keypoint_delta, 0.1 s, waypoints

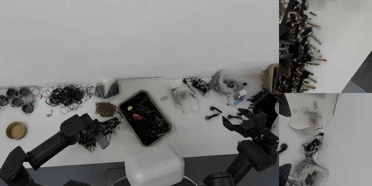R 467 1118 328, -35 58 74, 91 1 42, 92. L -226 1264 246, 6 100 0, -78 4 -63, 18. Camera 1341, 0 93 36, 100 0 0

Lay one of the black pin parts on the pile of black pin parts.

L423486483494500505482503497
